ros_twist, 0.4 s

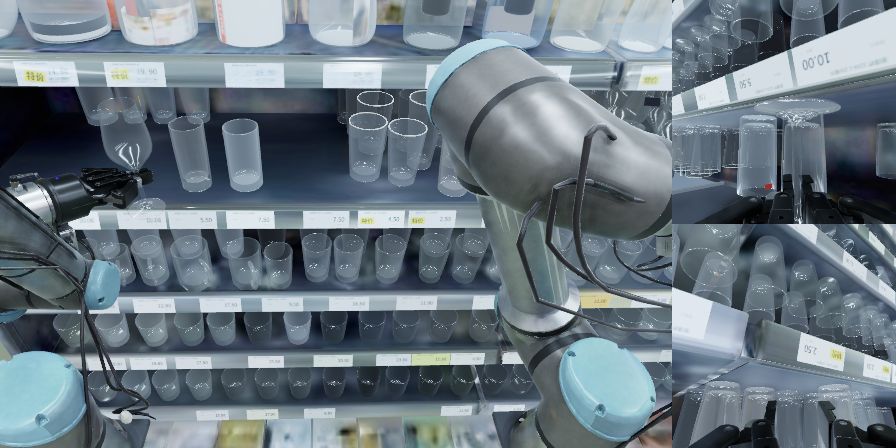R 361 -472 59, 72 55 -43, -61 79 0, 37. L 392 326 87, 74 -65 -18, 66 75 0, 9. Camera -339 7 557, 78 -4 -62, -3 -100 2

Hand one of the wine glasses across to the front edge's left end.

right_twist: {linear: {x: 0.072, y: -0.198, z: 0.005}, angular: {x: -0.01, y: -0.01, z: -0.66}}
right_gripper: {position: 0.037}
left_twist: {linear: {x: 0.099, y: 0.215, z: 0.000}, angular: {x: 0.00, y: 0.00, z: 0.79}}
left_gripper: {position: 0.000}
